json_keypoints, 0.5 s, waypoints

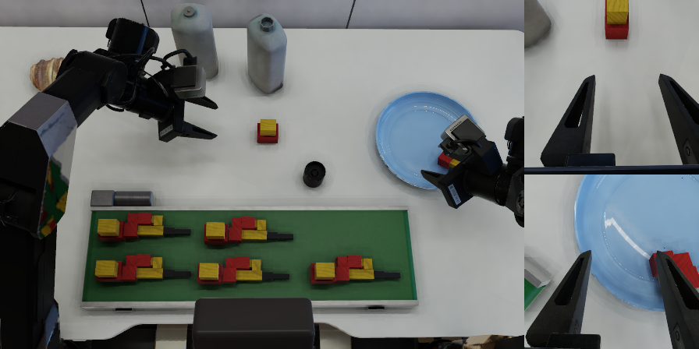R 318 -307 79, 54 37 -76, 63 -77 8, 52. L 396 78 78, 1 -77 -63, -100 -1 0, 53. Camera 1 2 865, 35 -2 -94, 0 -100 2
{"right": {"points": [253.9, -351.1, 169.9, 295.7, -279.3, 76.2, 341.1, -334.4, 81.6]}, "left": {"points": [394.8, 170.6, 154.5, 359.0, 77.5, 78.3, 432.3, 78.2, 78.3]}}

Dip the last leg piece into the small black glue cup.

{"right": {"points": [269.5, -450.9, 191.0, 284.1, -381.5, 87.7, 338.6, -428.4, 89.0]}, "left": {"points": [397.2, 113.3, 124.0, 360.8, 20.4, 47.8, 435.0, 21.1, 47.6]}}
